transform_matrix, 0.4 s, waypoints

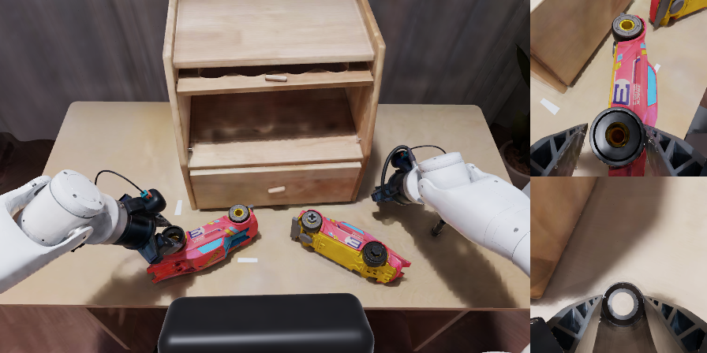R 543 -314 13, 49 18 -85, 33 -94 0, 37. L 374 173 128, 27 -45 -85, -86 -51 -1, 47. Camera -4 2 853, 58 -2 -81, -2 -100 1
right matrix: 0.807 0.333 0.488 0.543 0.283 -0.943 0.176 -0.314 0.519 -0.003 -0.855 0.013; gripper: 0.037
left matrix: 0.427 -0.863 0.270 0.374 -0.736 -0.506 -0.450 0.173 0.525 -0.007 -0.851 0.128; gripper: 0.047

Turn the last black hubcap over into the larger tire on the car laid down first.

right matrix: 0.805 0.328 0.495 0.543 0.275 -0.945 0.178 -0.314 0.526 -0.007 -0.850 0.012; gripper: 0.000
left matrix: 0.433 -0.862 0.263 0.374 -0.738 -0.507 -0.446 0.174 0.518 -0.001 -0.856 0.133; gripper: 0.001
